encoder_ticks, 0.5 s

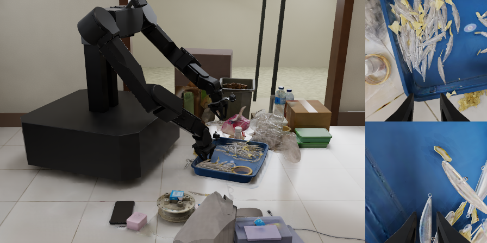R joints -36 -7 79 -28 -33 12 37, 395 72 13, 13 21 -97, 89 -46 2, 21. L joints 25 -41 -56 90 48 26 -55, 421 259 177, 34 -3 -94, -25 -97 -6, 28. Camera 904 -1666 876, -32 88 -34, 94 34 0
1644,1964,2944,1729,1673,2189,2466,21,2332,1580,1412,3072,2598,2340,1417,28

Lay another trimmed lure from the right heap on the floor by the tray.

1645,1963,2947,1727,1673,2193,2467,2,2332,1580,1412,3072,2598,2340,1417,30
